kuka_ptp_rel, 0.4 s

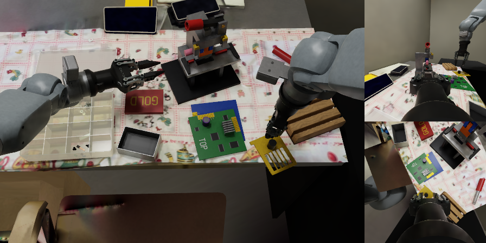R joints 67 64 -132 91 91 -29 -28, 502 -236 75, 6 6 -100, 88 -48 3, 43. L joints 160 65 -81 -41 -110 -31 56, 684 35 112, 32 -93 -17, -95 -32 1, 30. Camera 111 13 876, 47 -3 -88, -7 -100 0

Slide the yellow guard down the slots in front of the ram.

R: PTP_REL {A1 0.74, A2 4.45, A3 -4.36, A4 -0.48, A5 1.10, A6 2.93, A7 -2.88}
R: GRIP(42.2)
L: PTP_REL {A1 0.06, A2 0.07, A3 0.07, A4 0.11, A5 -0.09, A6 -0.06, A7 0.02}
L: GRIP(30.1)
